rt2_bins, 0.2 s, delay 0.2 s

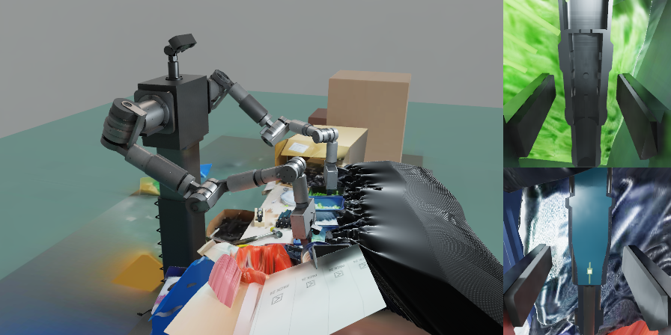R 649 -303 86, 16 -1 -99, -1 -100 1, 44. L 617 250 41, 0 0 -100, 29 -96 0, 37. Camera 942 -1679 889, -32 88 -34, 94 34 0

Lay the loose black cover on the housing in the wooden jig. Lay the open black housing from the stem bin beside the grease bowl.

0 129 132 129 131 129 128 218 128 128 128 128 128 128 219
